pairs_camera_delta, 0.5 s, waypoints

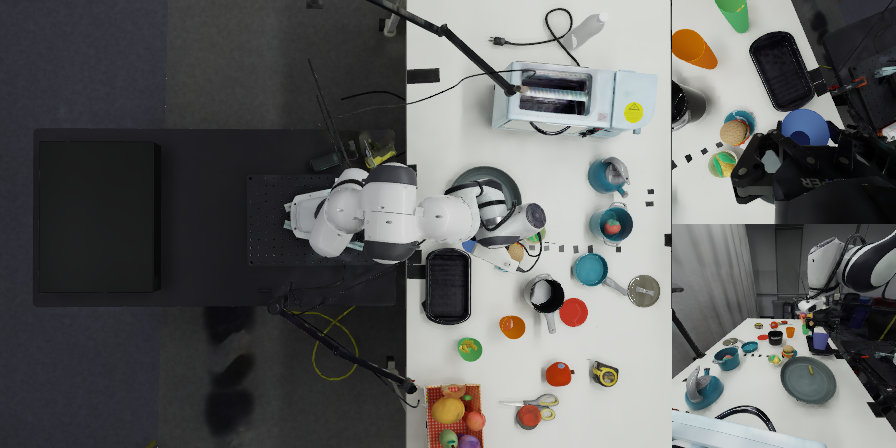R 427 61 1824, -25 24 94, -90 -42 -13, 77. Camera 1992, 2 -1 -100

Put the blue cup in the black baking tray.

position x=-41 y=+71 z=+45 rotation rx=-26.6 ry=-6.3 rz=-1.7 grip=-40
